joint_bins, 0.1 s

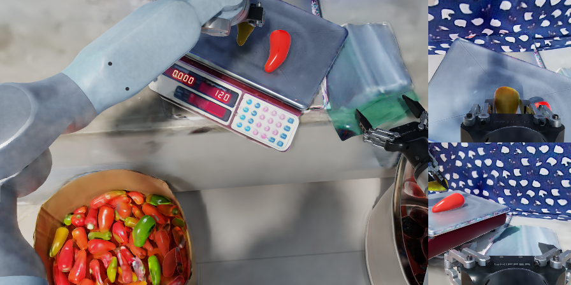R joints -67 79 57 104 4 -23 -39, 539 -347 558, 93 24 -29, 24 -97 -1, 104. L joints -28 -82 59 -55 -129 41 -44, 719 -91 612, 45 -27 -85, -28 -95 16, 43. Camera 127 23 1381, 39 -3 -92, -8 -100 0

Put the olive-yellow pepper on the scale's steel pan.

128 128 128 128 128 128 128 255 124 127 140 129 120 123 135 88
